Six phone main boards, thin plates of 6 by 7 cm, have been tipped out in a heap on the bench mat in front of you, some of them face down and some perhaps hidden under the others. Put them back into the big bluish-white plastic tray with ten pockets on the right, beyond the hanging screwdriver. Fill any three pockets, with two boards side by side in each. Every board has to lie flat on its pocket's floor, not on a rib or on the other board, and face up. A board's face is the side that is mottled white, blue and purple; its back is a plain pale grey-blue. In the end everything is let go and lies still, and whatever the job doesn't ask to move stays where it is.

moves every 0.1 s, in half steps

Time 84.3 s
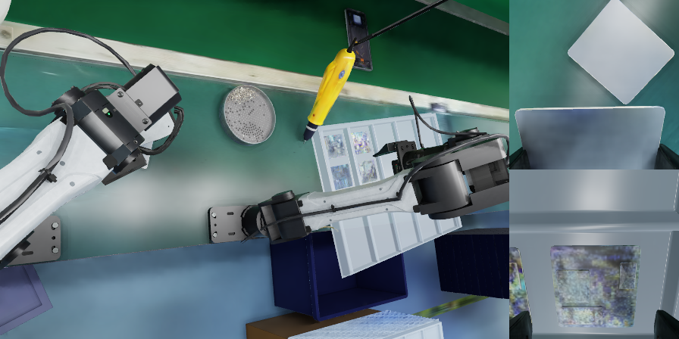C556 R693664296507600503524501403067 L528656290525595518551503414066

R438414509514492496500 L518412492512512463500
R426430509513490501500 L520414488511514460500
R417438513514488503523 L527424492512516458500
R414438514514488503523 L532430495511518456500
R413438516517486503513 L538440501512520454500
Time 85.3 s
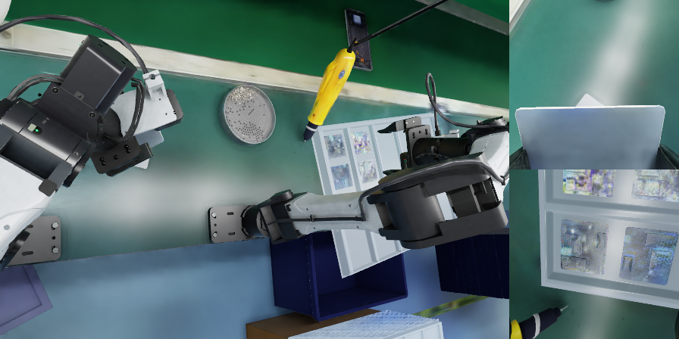C556 R666640300504598522533519407090 L535643293567571523541492409066

R395474519520482513500 L546442516526524446500
R394478521519482515500 L543438513526524446500
R395482524520482518500 L539432508527524447500
R396488527521482521500 L535428508527524447500
R396492527521482523500 L531424506527522447500
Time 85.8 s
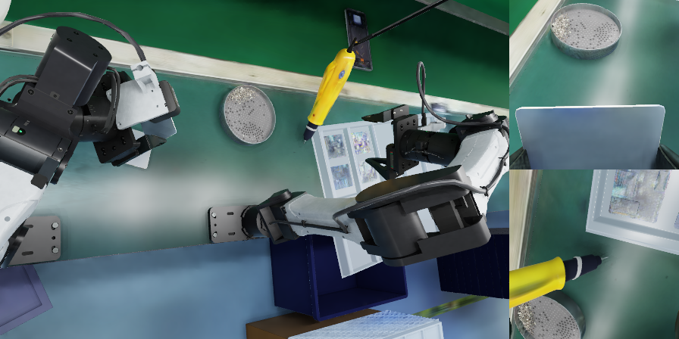C556 R649636304492595531539532414090 L540638296585548523531490406066

R397494529523484524500 L528422504527524447500
R397494529523484524500 L521422503527524447500
R396494531523484524500 L517420503526526448500
R397492529523484524500 L510418499527528451500
R397492529524486527500 L506414494530528455500
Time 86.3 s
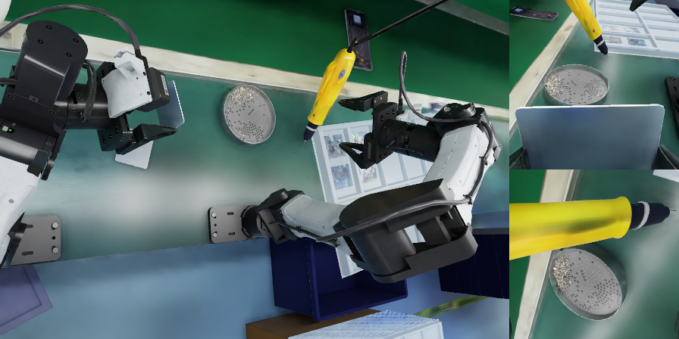C556 R630636310475588540542547422090 L542632299596521519521491403065

R399492526524486527500 L498416487531530460500
R397490525525486525500 L494418483531530465500
R400488524527486522500 L495432481527524476500
R402486523530488521500 L498448478522518485500
R404486520531488522500 L500460479518514492500
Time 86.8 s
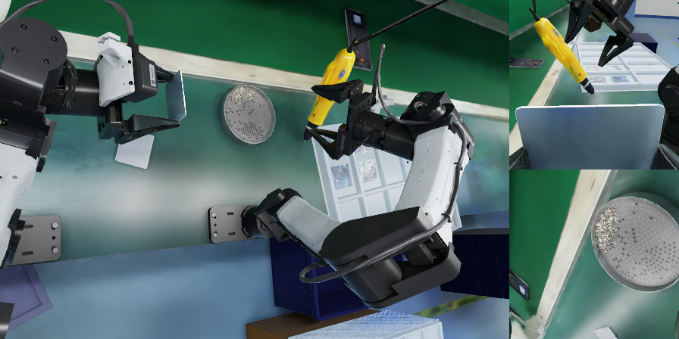C556 R611635313458579546542561433090 L542623299599504510511498401066

R405486518531486522500 L500474484512510495500
R404484515532484525500 L498484487509506496500
R405482514532484525500 L499486490508506498500
R406482512534482526500 L498490492505504498500
R407480510535482528500 L498494495
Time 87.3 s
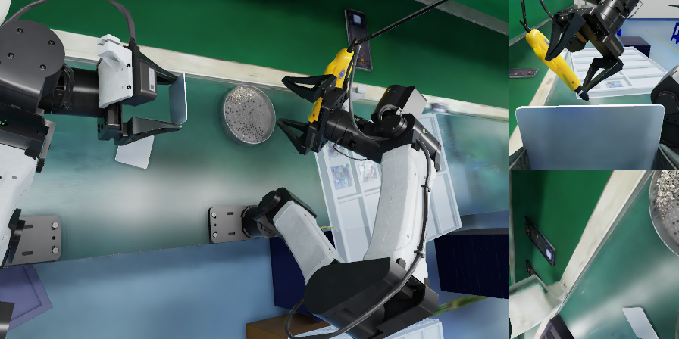C556 R592634313443565550539575447090 L542621298600502507507501400066

R409478507535478531500 L499494497
R410474505536476534500 L500496500
R411470503537472537500
R410466500539470538500
R415460496538468539500
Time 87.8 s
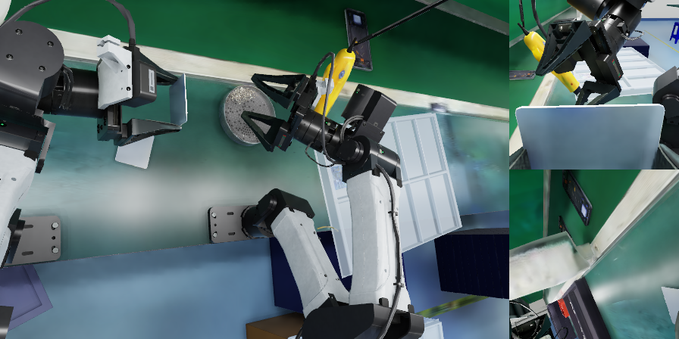C556 R575633310424544547529589464090 L542621297600501506506502400066

R417454493539466538500
R424448488540464536500
R426446481541462534500
R431444475543462533500
R433440467544460532500
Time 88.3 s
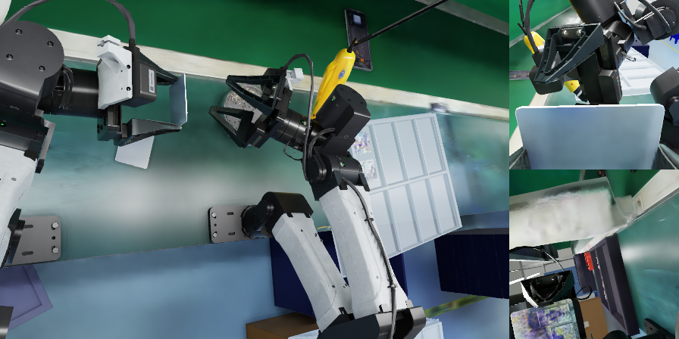C556 R560629306408521532516597481090 L542621297600501506506502400066

R440436460547462531500
R449434456548464529500
R462442461542472523500
R468450466533474518500
R469456469528478516500
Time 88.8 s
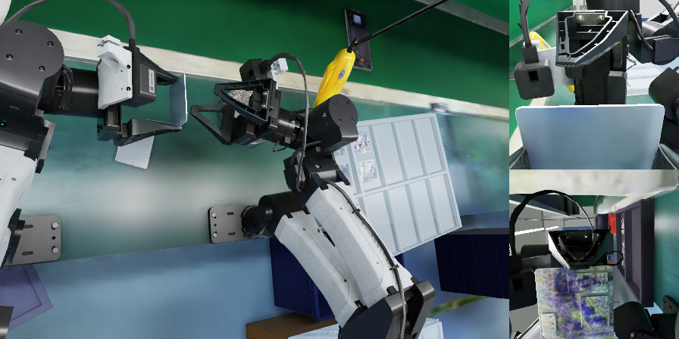C556 R551622300401505515504600497090 L542621297600501506506502400066

R473468471523478513500
R476476473520482509500
R485478478518488508500
R485478478517488507500
R485480482515488506500
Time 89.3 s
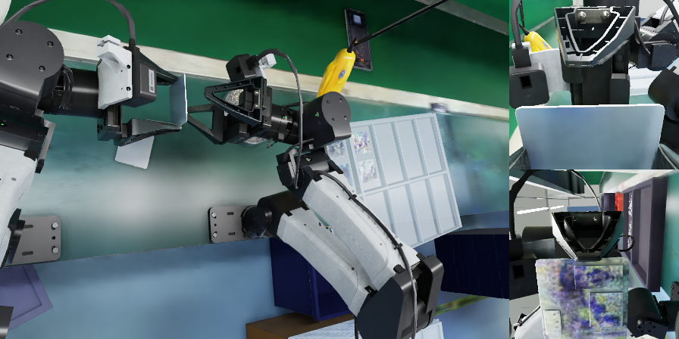C556 R547621298400502506502600497090 L542621297600501506506502400066

R481484485511488504500
R482480488511488504500
R487472490517492507500
R495470493519496506500
R498472492519498506500
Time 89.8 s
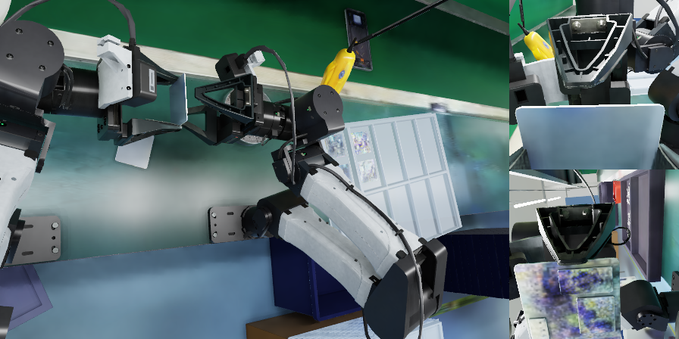C556 R545623297400503501503600493090 L542620297600501506506502400066

R498472492519498506500
R498474492519498506500
R498478495518498505500
R499482497513498505500
R499488497510500503500
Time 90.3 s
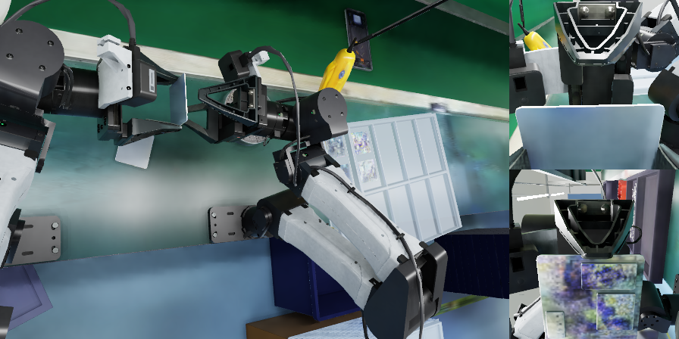C556 R544620296400501500501600500090 L542620297600501506506502400066

R499494497
hold
hold
R500504500
hold
R500504500
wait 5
R492506502495496497500
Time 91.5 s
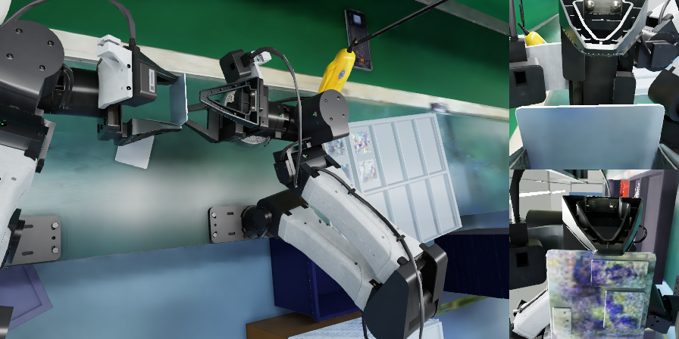C556 R544619296400500500500600502090 L542620297600502506506502400066

R483508506490492497500
R479506504490490497500
R482498504494492499500
R488490500500494500495
R490488501500496500495
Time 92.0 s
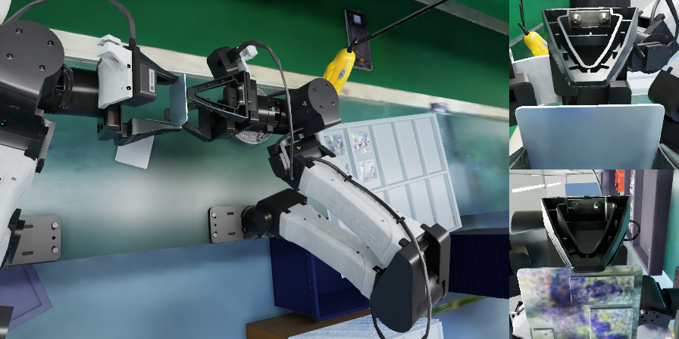C556 R541620296400502495503600497087 L542620297600502506506502400066

R495492502500498500490
R496496503498498499491
R498500503498500499490
R499500502498500499490
R499500502498500499490
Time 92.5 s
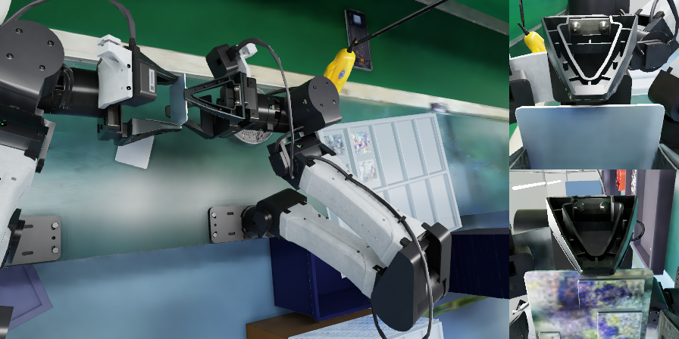C556 R541620296400502494503600498069 L542620297600502506506502400066

R499500502498498499490
R499498502500498500490
R500500500500500500490
R501500498500500500490
R501500498500500500490
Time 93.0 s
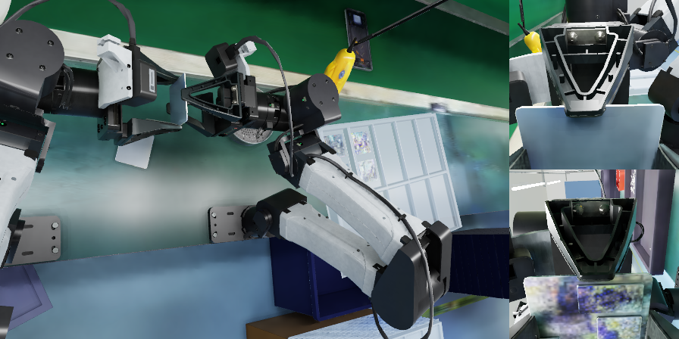C556 R540620297400503494503600497057 L542620297600501506506502400066

R501500498500500500495
R501500498500500500495
R501500498500500500495 L500500500500500500514
R501500498500500500505 L500500500500500500513
L500500500500500500509
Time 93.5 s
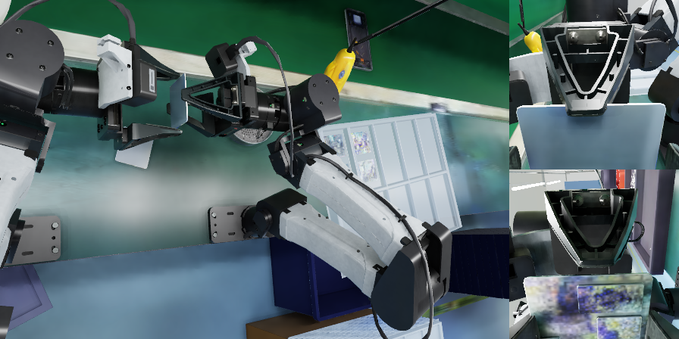C556 R540620296400503494503600497057 L542620297600501506506502400078

hold
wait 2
R514502503503508502500
R531502506505514503500
R546520516498524495500
R555540528488532484500
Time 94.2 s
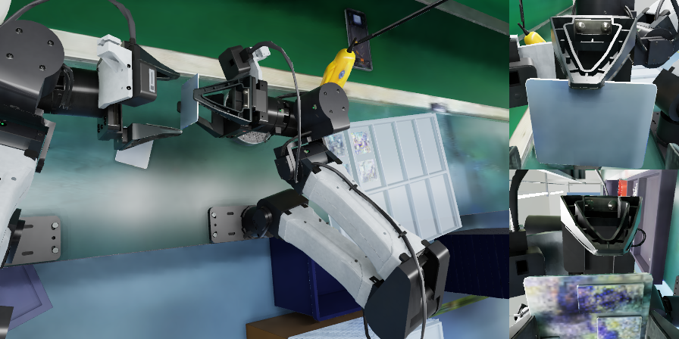C556 R545619298400502502502600501057 L542620297600501506506502400078

R558560532475534475500
R558576532466534470500
R558578528461534467500
R561574522464534466500
R567570512465534464500
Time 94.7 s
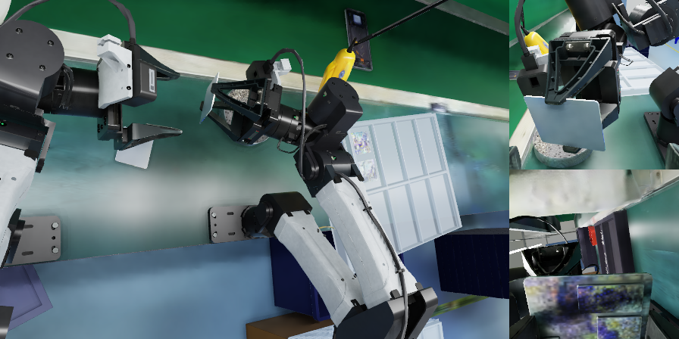C556 R557628305405520524517597484057 L542620297600501506506502400078

R571568505468534464500
R575564496469532462500
R577562490470530460500
R579558485470526460500
R581556479470524460500
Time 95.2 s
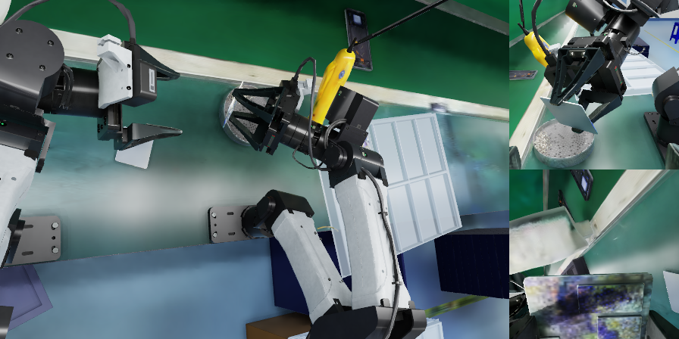C556 R572637307421545541532588465057 L542620297600501506506502400078

R584552473469522462500
R584548469468520464500
R583540466469518465500 L512522500501498510510
R579536464470516467500 L524546498504496521510
R579532461471514470500 L528564495507494533506
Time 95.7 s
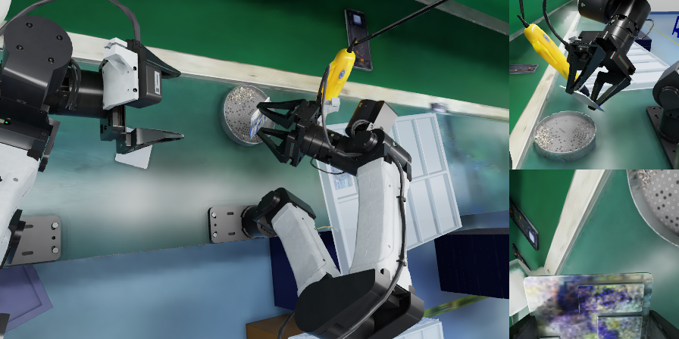C556 R590644306442567545542573445057 L544623297600506507507503400088

R580530460472514473500 L528576491508494543500
R579528457471512475500 L518580492508492551500
R576524453471510477500 L510582490506494556500
R575522452472510480500 L502580488506496558500
R573520451472510480500 L496576486506498558500
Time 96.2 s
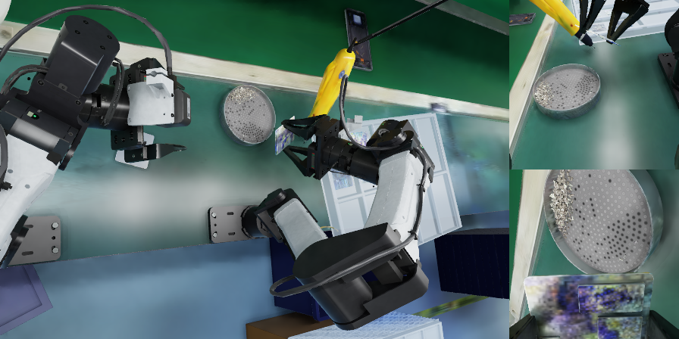C556 R608649301460582542544557431057 L548634296594534511507511401088

R571518450473508483500 L490574485505500558500
R571516450473508483500 L485572485504500559500
R572514449474508485500 L481566485504500559500
R570512448476508486500 L479560484505502558500
R570512448476508486500 L474558485505502558500
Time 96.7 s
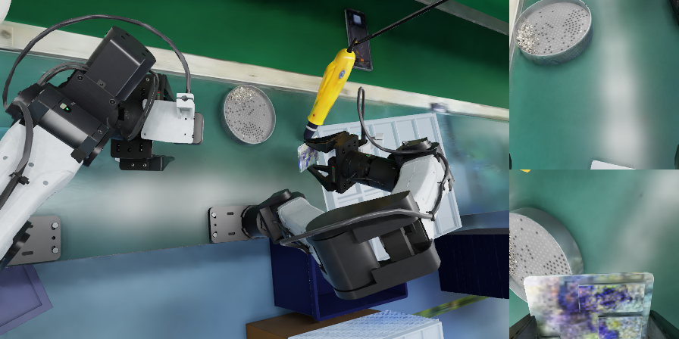C556 R625652294476591534544542420057 L548643294577563512502516401088

R569512447477508487500 L471556486504502559500
R570512448478508486500 L468554487504504559500
R574512450478510486500 L468550487505504558500
R576512451481510485500 L466548488503504557500
R576512451481512485500 L466546488503504557500
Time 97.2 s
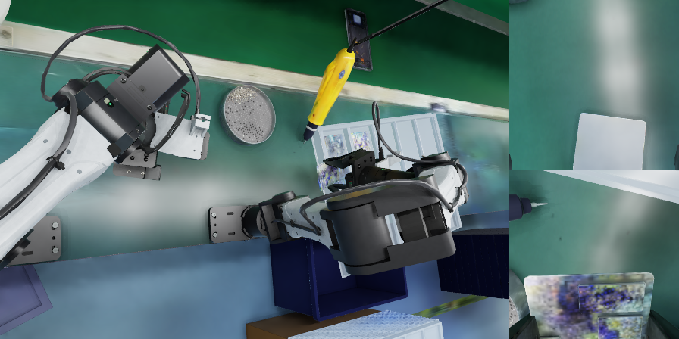C556 R640654286489596525541528413057 L545652292552585511493517402088

R577512449481512485500 L464544491506504556500
R576512451479512484500 L464542491506504556500
R578512450480512482500 L464542491506504556500
R579514448480514482500 L464540494504506555500
R580512446482516483500 L471528495501504539500
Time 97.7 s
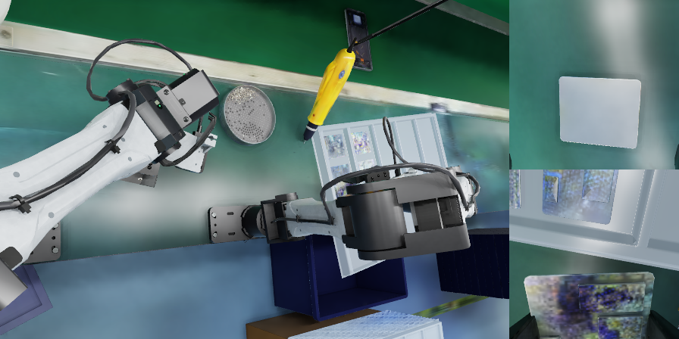C556 R656656277503599516536514408057 L542659291523597512482516403088

R579512448482516483500 L475516495500500525500
R555508462486512488500 L481504494500498512500
R552508465486510488500 L488502493501500507500
R546508466487510490500 L493502492
R549510465489512491500 L493500492
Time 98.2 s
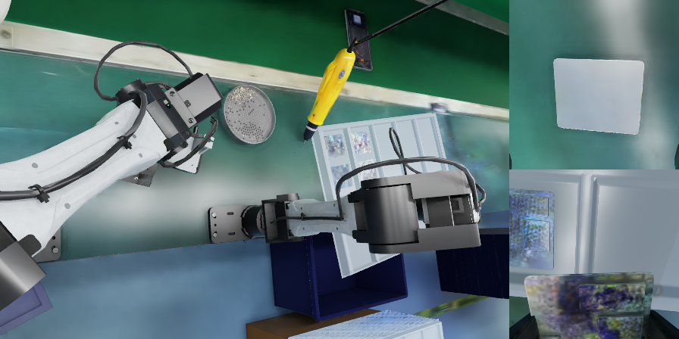C556 R667658271513599509531504405057 L539660291516598513481516403088

R537510470490510494500 L495500493
R531510474491510495500 L496500495
R526510478492508498500
R524510477494508499500
R523510479494508499500
